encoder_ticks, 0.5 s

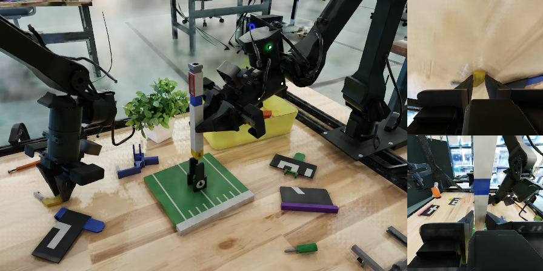R joints -11 90 32 43 -15 -4, 35 -32 164, -9 96 -27, 100 9 0, 18. L joints 31 117 69 -62 -1 1, 139 230 13, -16 28 -94, -87 -50 0, 20. Camera -391 168 452, 75 -37 -55, -45 -89 0
1928,3075,2410,2538,1873,2001,18,2406,3374,2835,1348,2036,2056,20

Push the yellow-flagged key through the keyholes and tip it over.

1928,3075,2410,2538,1873,2001,0,2404,3347,2855,1303,2036,2057,0
